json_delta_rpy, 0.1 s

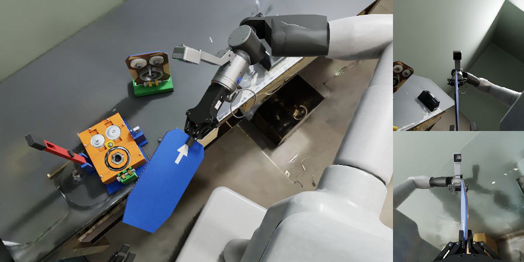R 302 -135 326, 2 99 -15, 73 -11 -67, 4. L 298 126 293, 3 -99 16, -75 8 66, 25. Camera 193 22 965, 16 -28 -95, -87 -49 0

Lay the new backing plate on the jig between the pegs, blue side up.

{"right": {"position": {"x": -0.5, "y": 1.1, "z": 1.1}, "rotation": {"roll": -0.2, "pitch": -0.2, "yaw": 0.2}, "grip": 0.00}, "left": {"grip": 0.37}}
